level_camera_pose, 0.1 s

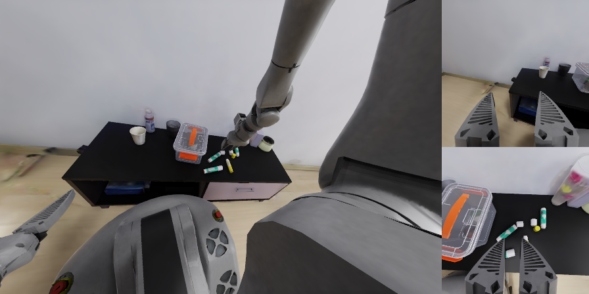R 167 449 496, -8 93 37, 98 1 19, 40. L -365 440 132, -42 39 82, 89 0 46, 119. Base. Head -32 48. Camera 873, 20 66 73, 96 -28 0
R542612374492593537598501519040 L409610283458539582589500546119 B500500500 E500500

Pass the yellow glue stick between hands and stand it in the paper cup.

R547617373491592537598501522040
